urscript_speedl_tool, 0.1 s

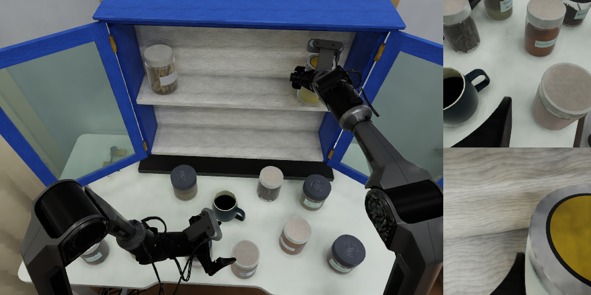R 253 513 638, 17 57 80, 98 1 -21, 77. L 9 778 297, 76 59 26, 34 -2 -94, 99. Camera 965, 0 79 62, 100 0 0

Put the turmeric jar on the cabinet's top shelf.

speedl(in_tool([0.005, 0.000, 0.021, 0.00, 0.00, 0.00]), a=5) # right
rq_move(126) # right
speedl(in_tool([-0.027, 0.042, -0.019, -0.07, 0.05, 0.07]), a=5) # left
rq_move(2) # left
